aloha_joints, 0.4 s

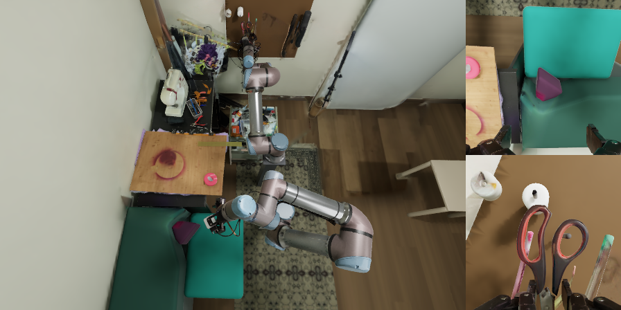R joints 5 -30 68 -218 -96 -201, 195 -1138 243, 0 -100 0, -93 0 37, 32. L joints 73 -125 112 -101 -80 -15, 374 281 404, 44 4 -90, -3 100 3, 87. Camera 284 394 1450, 1 -38 -93, -100 -2 0
[1.275, -2.185, 1.963, -1.767, -1.404, -0.270, 1.00, 0.091, -0.523, 1.182, -3.812, -1.667, -3.510, 0.36]

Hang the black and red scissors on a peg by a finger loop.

[1.275, -2.185, 1.963, -1.767, -1.404, -0.270, 1.00, 0.087, -0.468, 1.071, -3.766, -1.659, -3.514, 0.00]
